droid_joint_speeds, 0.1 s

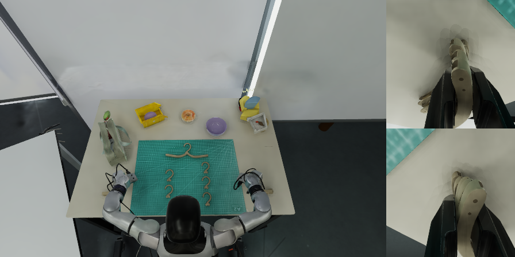R joints -61 -76 69 15 10 43 69, 246 -353 20, -10 -13 -99, 82 -57 -1, 11. L joints -66 78 -78 15 -12 49 -69, 246 362 18, -13 17 -98, -80 -60 0, 12. Camera -107 -23 1179, 55 -1 -84, -1 -100 0

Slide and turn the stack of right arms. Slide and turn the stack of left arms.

[0.00, 0.00, 0.00, 0.00, 0.00, 0.00, 0.00, 0.86, 0.00, 0.00, 0.00, 0.00, 0.00, 0.00, 0.00, 0.86]
